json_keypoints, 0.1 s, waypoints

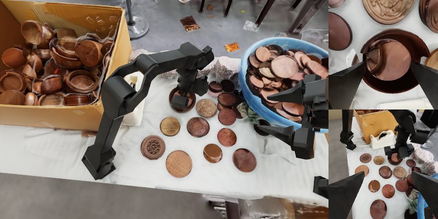R 136 -66 294, 29 72 -63, 93 -38 0, 86. L 314 125 45, 1 -1 -100, -97 24 -1, 79. Camera -60 178 657, 44 3 -90, 9 -100 1
{"right": {"points": [100.4, -151.8, 369.8, 86.6, -45.8, 293.8, 184.7, -85.8, 294.0]}, "left": {"points": [312.9, 125.5, 165.0, 266.0, 136.5, 44.5, 361.9, 113.2, 45.5]}}

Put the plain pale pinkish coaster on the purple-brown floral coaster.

{"right": {"points": [100.2, -151.7, 369.8, 86.4, -45.7, 293.8, 184.5, -85.7, 294.0]}, "left": {"points": [312.4, 125.3, 190.0, 270.2, 135.5, 69.4, 357.8, 114.2, 70.7]}}
